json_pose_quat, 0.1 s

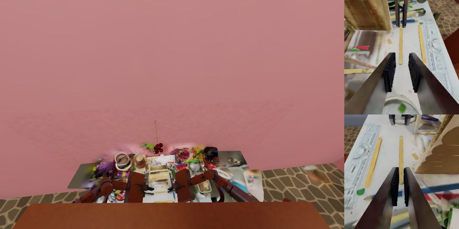R 295 6 17, -5 71 -70, 100 8 1, 7. L 284 122 38, 6 -71 -70, -100 -8 1, 19. Base. Camera 55 1 871, 75 -1 -66, -1 -100 1
{"right": {"position": [0.295, 0.006, 0.017], "rotation": [0.283, -0.623, -0.679, -0.267], "gripper": 0.007}, "left": {"position": [0.284, 0.122, 0.038], "rotation": [0.262, 0.680, -0.624, 0.282], "gripper": 0.019}, "base": [0.000, 0.000, 0.000]}

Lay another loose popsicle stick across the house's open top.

{"right": {"position": [0.295, 0.005, 0.017], "rotation": [0.283, -0.624, -0.678, -0.267], "gripper": 0.003}, "left": {"rotation": [0.263, 0.681, -0.624, 0.281]}}
